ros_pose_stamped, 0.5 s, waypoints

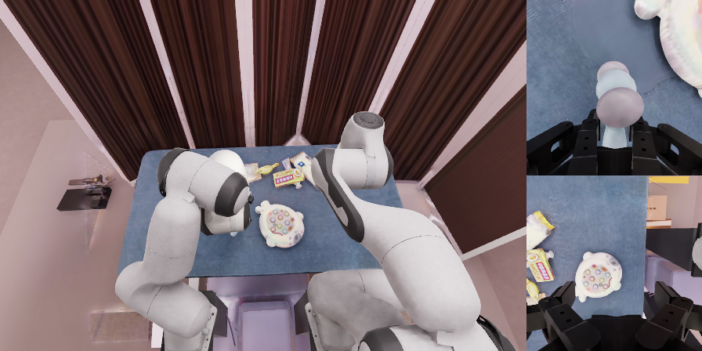R 323 -255 496, -2 0 -100, -100 1 2, 85. L 364 94 107, -3 0 -100, -44 -90 1, 24. Camera -108 3 1327, 51 -2 -86, -3 -100 1
right_pose: {position: {x: 0.3233, y: -0.2550, z: 0.4964}, orientation: {x: 0.704, y: -0.710, z: -0.008, w: 0.008}}
right_gripper: {position: 0.0850}
left_pose: {position: {x: 0.3638, y: 0.0943, z: 0.1070}, orientation: {x: 0.974, y: -0.227, z: -0.012, w: 0.003}}
left_gripper: {position: 0.0241}

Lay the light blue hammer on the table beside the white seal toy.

left_pose: {position: {x: 0.3570, y: 0.0721, z: 0.0567}, orientation: {x: 0.984, y: -0.179, z: -0.002, w: -0.002}}
left_gripper: {position: 0.0003}
